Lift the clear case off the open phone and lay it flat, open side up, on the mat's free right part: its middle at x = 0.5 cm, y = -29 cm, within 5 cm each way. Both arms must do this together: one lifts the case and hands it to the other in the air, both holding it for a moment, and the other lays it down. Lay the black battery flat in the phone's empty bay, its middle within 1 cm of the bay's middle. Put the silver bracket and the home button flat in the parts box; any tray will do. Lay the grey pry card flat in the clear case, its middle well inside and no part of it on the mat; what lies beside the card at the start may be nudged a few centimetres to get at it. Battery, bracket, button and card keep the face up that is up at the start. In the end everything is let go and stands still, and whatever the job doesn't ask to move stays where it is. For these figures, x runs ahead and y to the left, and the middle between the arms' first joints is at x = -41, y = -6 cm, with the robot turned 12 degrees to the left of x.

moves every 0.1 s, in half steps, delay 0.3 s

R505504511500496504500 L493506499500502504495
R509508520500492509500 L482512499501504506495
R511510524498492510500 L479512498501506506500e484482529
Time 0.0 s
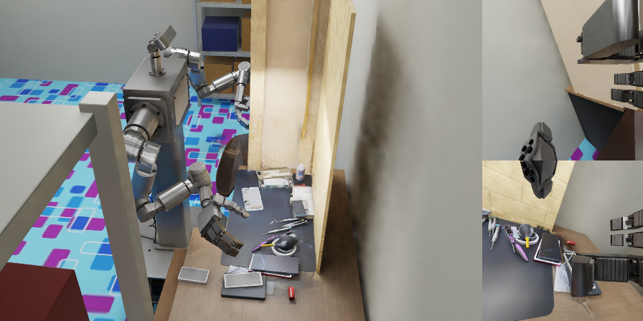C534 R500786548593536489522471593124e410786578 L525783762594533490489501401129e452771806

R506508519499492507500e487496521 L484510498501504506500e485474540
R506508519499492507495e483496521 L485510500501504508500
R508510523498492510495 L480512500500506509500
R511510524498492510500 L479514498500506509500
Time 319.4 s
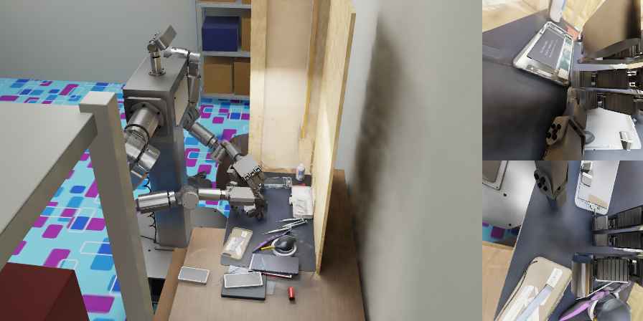C534 R509823615501600508406498535060e390781583 L518827657522597498573482435000e434781745

L500500500
hold
hold
hold
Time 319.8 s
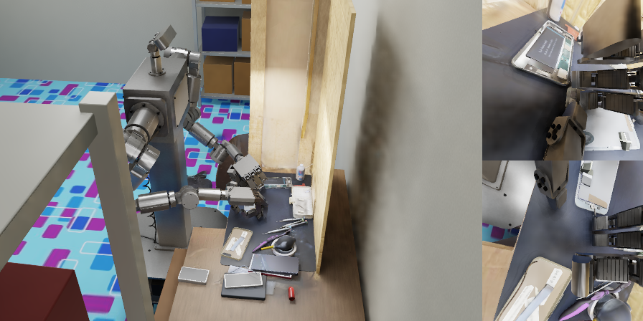C534 R509823615501600508406498535060e390781583 L519827657522598498574482435000e435781744

L500502500
L500504500
L500504500
hold
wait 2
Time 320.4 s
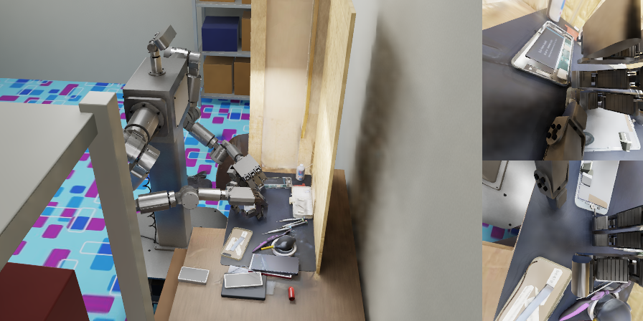C534 R509823615501600508406498535060e390782582 L519827657523597498573481435000e435781744

hold
R501500497501494502500
R502500495501490502500
R502500495500490500500
R503500497500490500500
R502500495500488500500
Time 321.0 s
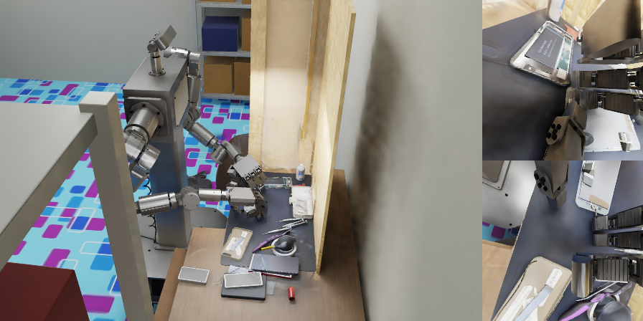C534 R509824615500600508406497533060e391783578 L519828657523597498573481435000e435781744

R502500495500488500500
R503500497500492500500
R503500497500490500500
R503502497500486500500
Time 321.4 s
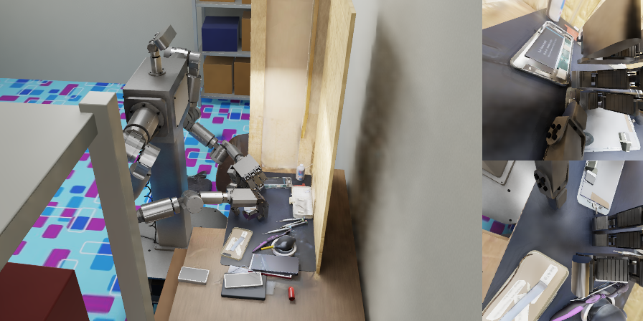C534 R509824613499600508403497525060e395784567 L519828657523597498573481435000e435781744

R501502497498490501500
R501500497500492500500
R503500497500488500500
R501502497500492500500
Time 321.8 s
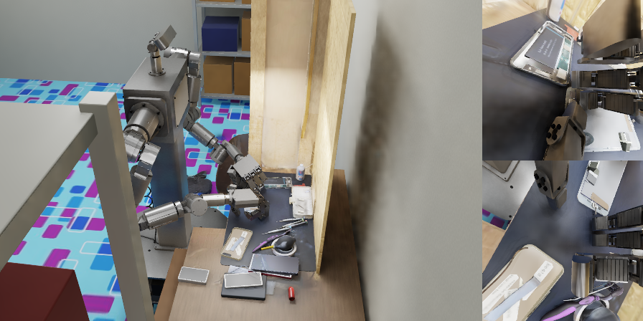C534 R510824613498600508402497517060e400785557 L519828657523597498573481435000e435781744

hold
hold
hold
hold
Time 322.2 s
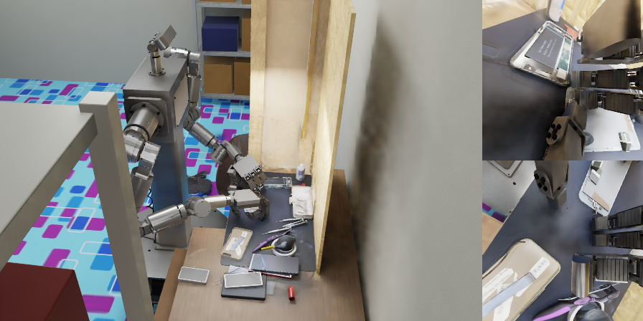C534 R510824612498600508401497511060e404784550 L519828657523597498573481435000e435781744

R498500505
R496500511
R497500508
R496498506
R498494505
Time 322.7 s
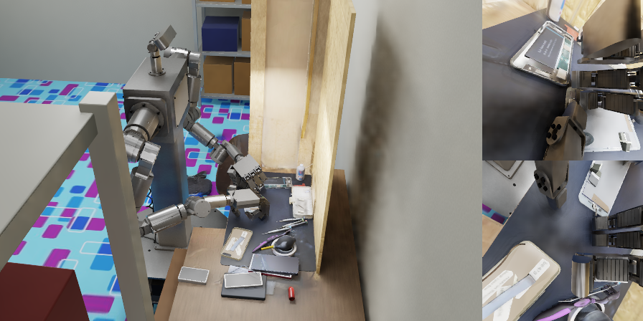C534 R510823613498600509401497511060e404784551 L519828657523597498573481435000e435781744

R499494503
R499492503
R498490505
R498490505
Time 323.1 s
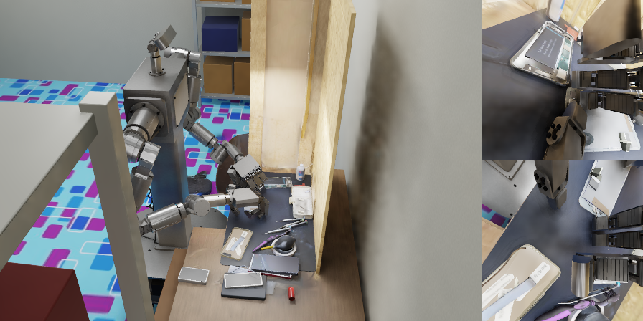C534 R509823614498600508401497511060e403784552 L519828657523597498573481435000e435781744

R496490506
R495490509
R496492511
R497496508
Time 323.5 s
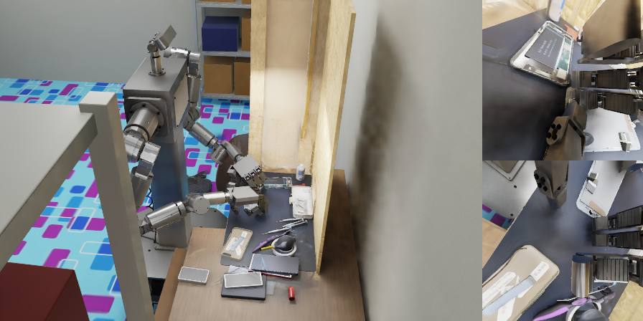C534 R509821615498600508401497511060e403784552 L519828657523597498573481435000e435781744

R498500505
R497500503
R497498503
hold
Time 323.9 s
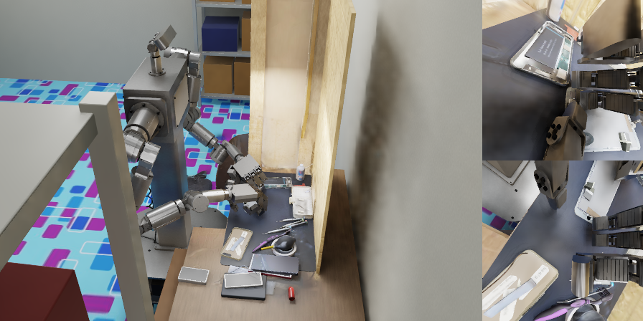C534 R508820617497600509401496511060e403785554 L519828657523597498573481435000e435781744

hold
hold
hold
hold
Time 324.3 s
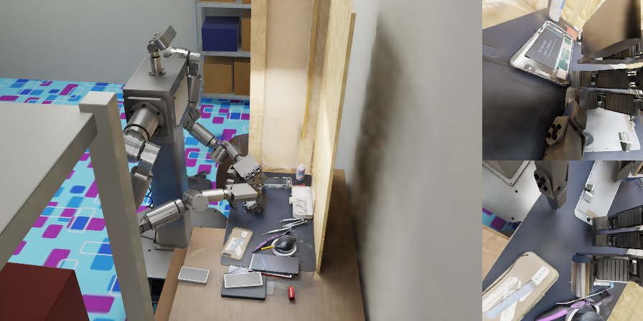C534 R507820618497600509401496511060e402785554 L519828657523597498573481435000e435781744

hold
R503492497
R503482492
R501488493500500500460
R498498496498500501460
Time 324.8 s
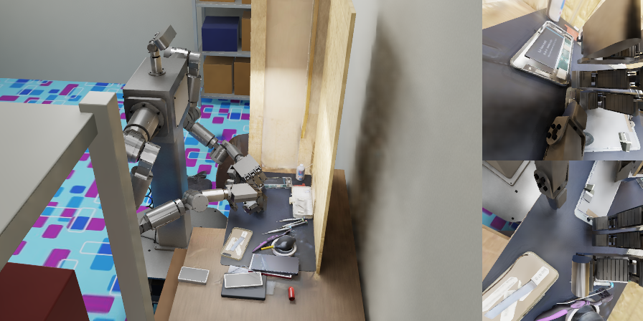C534 R508819617497600509401496511060e402785554 L519828657523597498573481435000e435781744

R497500497
R496498495500500500495
R496498495500500500495
R498500496
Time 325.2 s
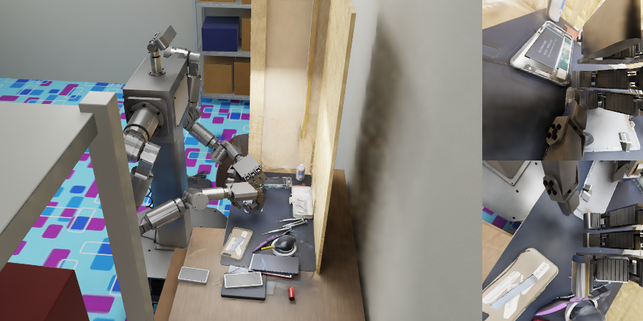C534 R508818616497600508401496512019e403785553 L519828657523597498573481435000e435781744

R498500496
hold
hold
hold
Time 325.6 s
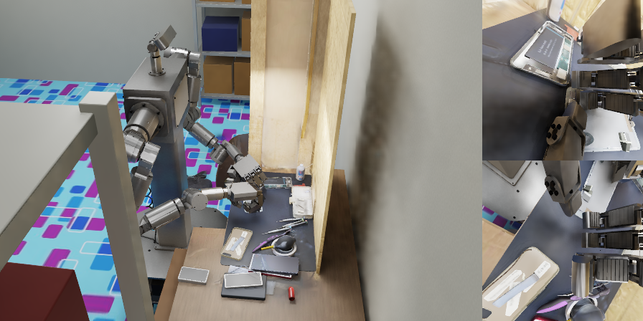C534 R507817616497600508401497511013e402784552 L519828657523597498573481435000e435781744

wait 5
L500500500
L500498500
hold
L500498500
L500496500
L501492502
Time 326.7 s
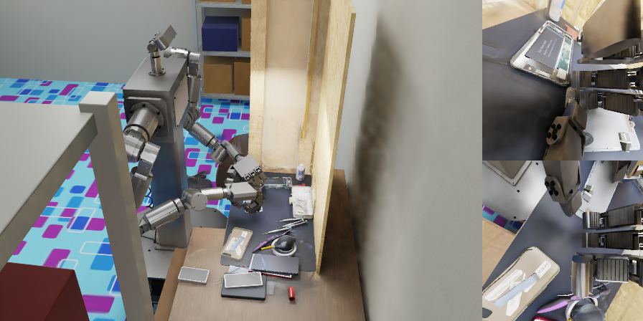C534 R507817616497600508401496511013e402784552 L519827657522597498574482435000e435781744

L501488502
L495474498
L486460493
L478450490
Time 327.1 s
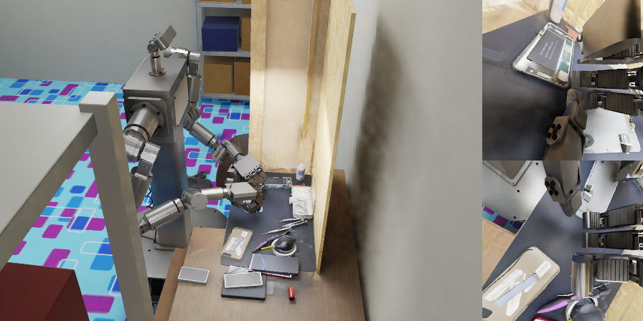C534 R507817616497600508401496511013e402784552 L519827657522598498574482435000e434781745

L473446488
L484470494
L497496499
hold
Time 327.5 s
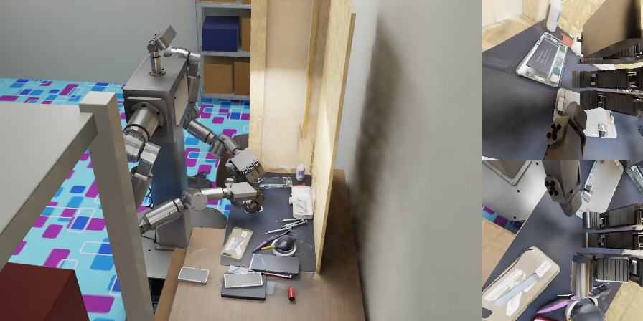C534 R507817616497600508401496511013e402784552 L516817656522598498574482435000e431782747

hold
hold
hold
R505498498499492498505 L496500506
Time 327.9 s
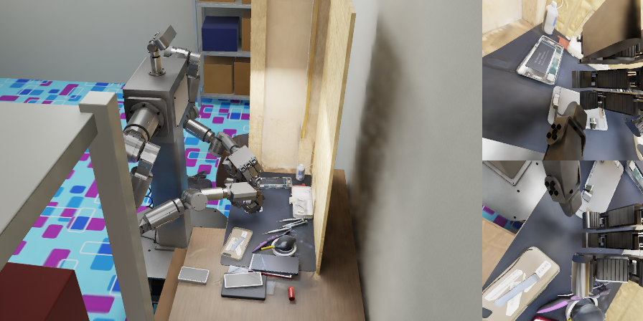C534 R507817616497600508401496511013e404784550 L514814655522597498573482435000e429782748

R509496496499482498505 L493502514500496500500
R516494493497472497510 L491502515
R519492489494466496509e606448385 L491502515500496500500
R520492487494466496511e612432393 L489502520500492500500
R524492485491466495509 L486504522500492500500
R516494491494478496500 L490502513
